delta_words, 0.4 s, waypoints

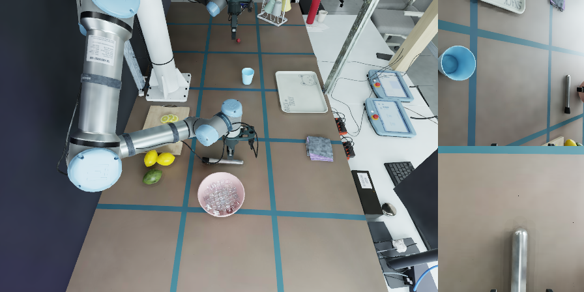R 39 905 569, 0 100 -1, -5 -1 -100, 55. L 70 690 1203, -4 76 -65, -4 -65 -76, 55. Camera 991, -1 83 56, 100 2 0

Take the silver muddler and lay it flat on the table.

R left 1 up 43 near 1 tipaway 0 open 1 L right 0 open 1
